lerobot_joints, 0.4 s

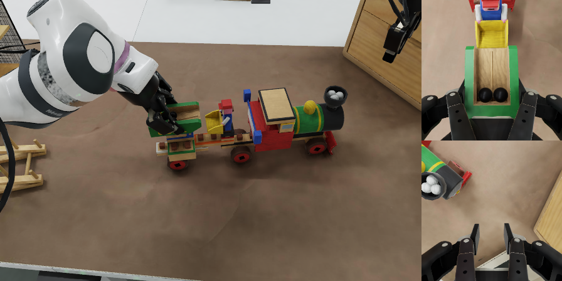R joints -9 6 15 -97 -4 105 -43, 599 -318 252, 0 0 -100, 80 -60 1, 37. L joints -9 -10 -15 -138 -41 137 87, 472 137 150, 12 -46 -88, -98 -20 -3, 63. Camera -7 -2 703, 61 9 -79, 9 -100 -4
{"right_j1.pos": -9.0, "right_j2.pos": 6.4, "right_j3.pos": 14.7, "right_j4.pos": -97.3, "right_j5.pos": -4.2, "right_j6.pos": 104.8, "right_j7.pos": -43.5, "right_grip.pos": 42, "left_j1.pos": -8.9, "left_j2.pos": -10.3, "left_j3.pos": -14.5, "left_j4.pos": -137.9, "left_j5.pos": -41.5, "left_j6.pos": 136.8, "left_j7.pos": 86.7, "left_grip.pos": 72}

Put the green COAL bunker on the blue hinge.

{"right_j1.pos": -9.0, "right_j2.pos": 6.4, "right_j3.pos": 14.7, "right_j4.pos": -97.3, "right_j5.pos": -4.2, "right_j6.pos": 104.8, "right_j7.pos": -43.5, "right_grip.pos": 42, "left_j1.pos": -8.9, "left_j2.pos": -10.5, "left_j3.pos": -14.5, "left_j4.pos": -138.0, "left_j5.pos": -41.4, "left_j6.pos": 136.8, "left_j7.pos": 86.7, "left_grip.pos": 88}
